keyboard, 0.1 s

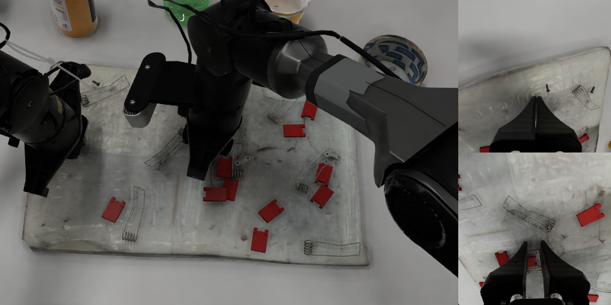R 17 680 341, -8 100 -5, 25 7 97, 15. L -139 683 344, 12 96 25, 22 -27 94, 0. Camera 710, 6 89 44, 100 -7 0

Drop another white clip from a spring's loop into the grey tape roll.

-
